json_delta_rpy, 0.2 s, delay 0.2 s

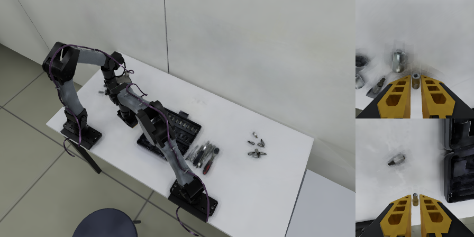R 143 112 49, 0 -1 -100, -23 -97 1, 11. L 267 319 12, -3 -3 -100, -56 -83 4, 13. Camera -239 -376 1035, 45 27 -85, 51 -86 0

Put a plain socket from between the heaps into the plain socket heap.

{"right": {"position": {"x": 0.5, "y": 0.1, "z": -9.8}, "rotation": {"roll": 0.1, "pitch": -0.1, "yaw": -0.3}, "grip": 0.00}, "left": {"grip": 0.00}}
